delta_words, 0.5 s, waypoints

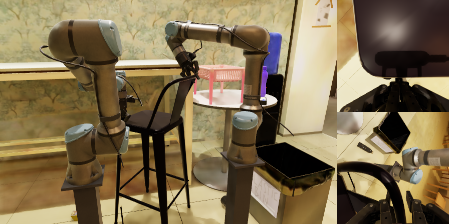R 157 164 1255, 48 78 -40, 60 -62 -51, 37. L -276 428 1185, 1 100 -1, 86 -2 -50, 0. Camera 1160, 0 28 96, 100 1 0

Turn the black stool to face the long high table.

R left 12 near 47 cw 11 close 1 L left 17 up 1 away 41 tipaway 1 cw 11 tipleft 1
